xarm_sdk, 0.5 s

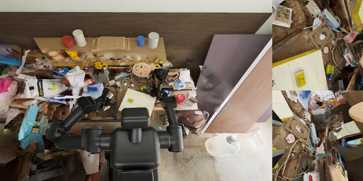R 556 -123 93, 60 77 -24, 70 -64 -30, 45. L 413 193 173, 58 -40 -70, -57 -82 0, 106. Camera -149 12 1321, 49 -3 -87, -2 -100 2
right.set_servo_cartesian([555.8, -122.6, 93.3, -128.1, -67.5, -2.2])
right.set_gripper_position(359)
left.set_servo_cartesian([413.4, 193.4, 173.0, 180.0, -45.2, -34.8])
left.set_gripper_position(844)

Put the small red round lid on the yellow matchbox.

right.set_servo_cartesian([604.4, -39.5, 69.7, -137.7, -68.2, 9.5])
right.set_gripper_position(354)
left.set_servo_cartesian([413.5, 193.6, 173.0, 179.9, -45.2, -34.7])
left.set_gripper_position(846)
